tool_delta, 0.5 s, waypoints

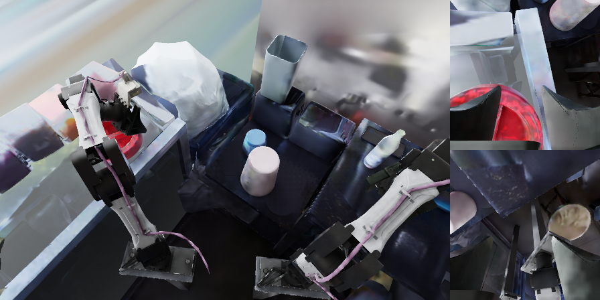R 439 694 255, 30 94 13, 36 1 -93, 80. L -266 738 535, 63 65 42, 66 -17 -74, 54. Camera 1181, 2 86 51, 100 -2 0

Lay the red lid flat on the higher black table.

R502569457499520497499 L469456417526519500499
